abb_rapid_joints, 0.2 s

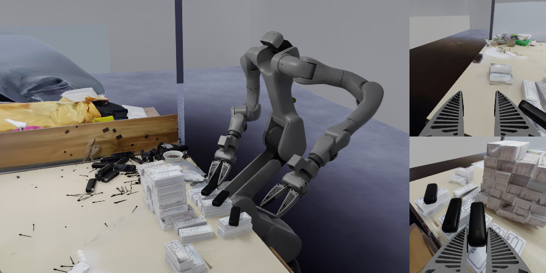R joints -81 -13 -49 -129 11 -60 -16, 366 177 106, 58 52 -63, 67 -75 0, 41. L joints 147 31 -47 -122 -60 7 1, 315 610 193, 83 25 -50, 29 -96 0, 69. Camera 960 1689 921, -32 -88 -34, -94 34 0
T_ROB_R: MoveAbsJ [-81.1,-13.0,-49.3,-128.6,10.6,-59.7,-16.3], vmax, fine, tool0;
T_ROB_R: g_MoveTo 40.6;
T_ROB_L: MoveAbsJ [146.6,31.4,-47.1,-121.9,-59.8,7.2,0.7], vmax, fine, tool0;
T_ROB_L: g_MoveTo 68.6;

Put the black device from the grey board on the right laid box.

T_ROB_R: MoveAbsJ [-80.4,-12.7,-49.7,-125.5,10.3,-56.7,-16.0], vmax, fine, tool0;
T_ROB_R: g_MoveTo 34.6;
T_ROB_L: g_MoveTo 69.9;
